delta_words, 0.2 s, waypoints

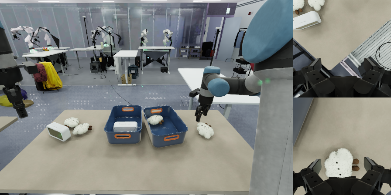R 328 467 676, 0 100 1, 72 0 69, 85. L -442 252 409, -2 100 -1, 73 1 -69, 85. Camera 558, 0 44 90, 100 0 0

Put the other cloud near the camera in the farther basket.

R right 3 down 24 tipnear 1 cw 3 open 1 L right 0
